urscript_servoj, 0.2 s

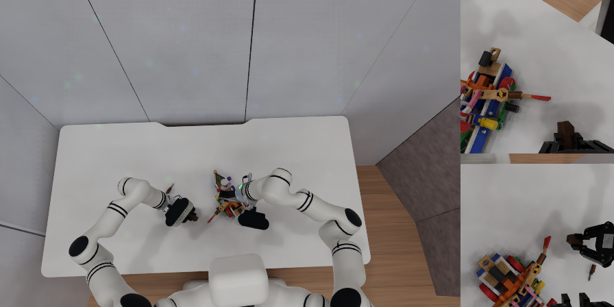R joints 56 105 69 88 58 -82 71, 336 35 178, 12 46 -88, 13 87 47, 16. L joints -37 -88 -60 -66 -85 72 -65, 302 158 64, -9 -42 -90, -73 64 -23, 20. Camera 68 22 1350, 34 -1 -94, -3 -100 0
servoj([0.9733, 1.8369, 1.2041, 1.5381, 1.0160, -1.4307, 1.2371]) # right
rq_move(188) # right
servoj([-0.6503, -1.5388, -1.0414, -1.1571, -1.4908, 1.2510, -1.1318]) # left
rq_move(173) # left

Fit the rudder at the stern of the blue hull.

rq_move(190) # right
servoj([-0.5566, -1.5084, -1.0585, -1.1746, -1.6406, 1.1808, -1.3744]) # left
rq_move(243) # left
